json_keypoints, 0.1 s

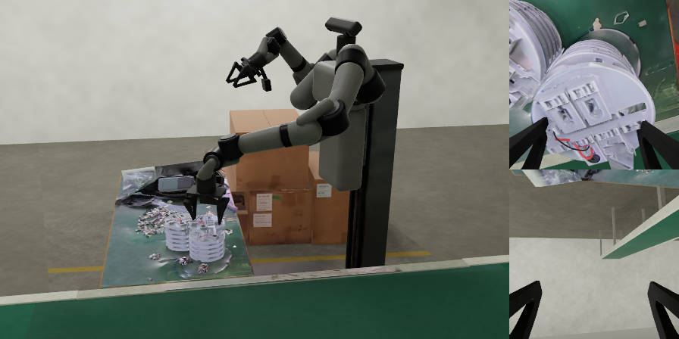R 280 -267 422, 80 -2 -60, 5 100 3, 89. L 507 169 119, 1 0 -100, -82 57 -1, 75. Camera 920 1698 850, -32 -88 -34, -94 35 0
{"right": {"points": [183.1, -264.0, 493.2, 276.9, -321.1, 420.2, 282.2, -212.2, 423.4]}, "left": {"points": [505.3, 168.6, 239.2, 467.6, 195.9, 118.8, 545.5, 141.7, 119.5]}}

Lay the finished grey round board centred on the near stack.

{"left": {"points": [504.5, 168.2, 235.3, 483.7, 184.4, 115.1, 528.4, 153.0, 115.5]}}
